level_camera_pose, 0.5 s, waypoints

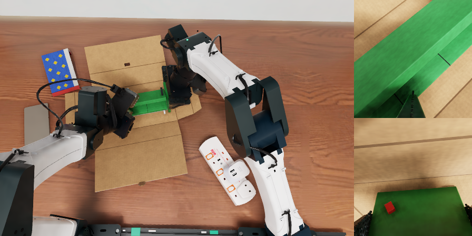R -28 705 380, -36 93 -6, 20 1 -98, 87. L -149 691 307, 36 74 56, 83 2 -56, 0. Camera 750, -1 92 39, 100 1 0
R493676345464593494520501402087 L463673327536574556583502444000

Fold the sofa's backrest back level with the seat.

R493676345464593494519501402046 L461671330535575556583503444000
